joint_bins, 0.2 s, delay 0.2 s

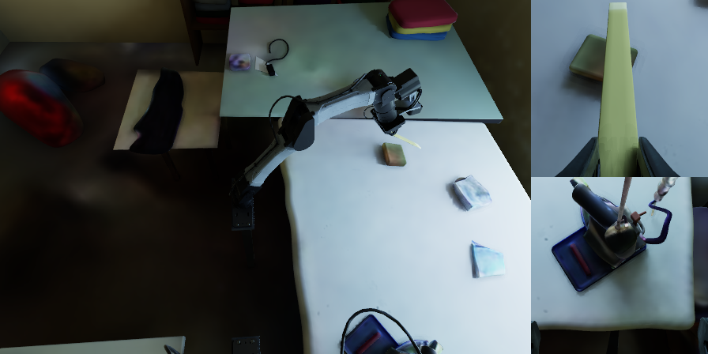R joints -12 77 99 -84 -7 -11, 274 -306 319, 49 2 -87, 2 -100 -1, 98. L joints 16 129 139 -70 5 0, 519 409 214, 49 5 -87, 24 -97 8, 25. Camera 55 -208 967, 3 52 -85, 100 -6 0

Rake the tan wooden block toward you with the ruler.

128 128 128 128 128 128 255 128 126 124 131 129 128 0
